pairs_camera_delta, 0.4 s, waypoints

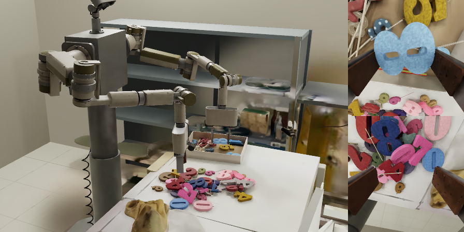R 30 195 1641, 3 93 36, -14 36 -92, 77. L 226 120 2018, -2 95 32, 99 5 -11, 71. Camera 882, 0 -94 -34

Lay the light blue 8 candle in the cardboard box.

R: position x=+63 y=+18 z=+38 rotation rx=-0.4 ry=-3.6 rz=-2.3 grip=-1 | L: position x=+24 y=+6 z=+60 rotation rx=+4.0 ry=+5.4 rz=+1.2 grip=-11
